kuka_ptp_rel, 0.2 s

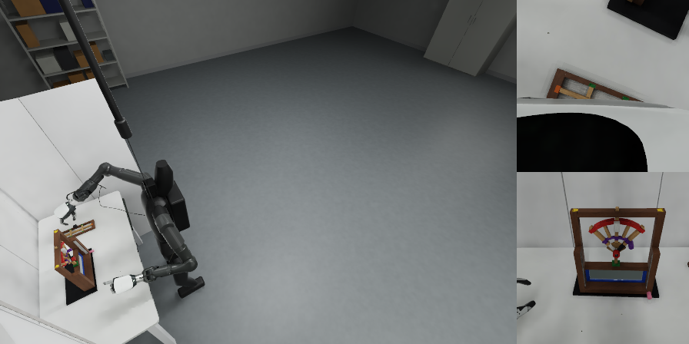R joints -74 -64 96 16 4 6 4, 570 -347 146, -3 28 -96, 93 36 7, 34, tips -60 125 174, -54 182 167, -41 122 106, -58 127 97, -85 124 93. L joints 12 30 -2 -24 28 5 10, 404 264 171, 66 -61 -44, 69 26 67, 46, tips -5 119 188, -5 185 181, 5 124 115, 24 130 113, 45 130 116. Camera -29 1224 1692, -37 -59 -72, -84 53 0

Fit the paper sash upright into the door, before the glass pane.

R: PTP_REL {A1 2.99, A2 1.61, A3 -1.58, A4 6.12, A5 4.89, A6 -0.57, A7 -0.20}
R: GRIP(42.1)
L: GRIP(50.2)
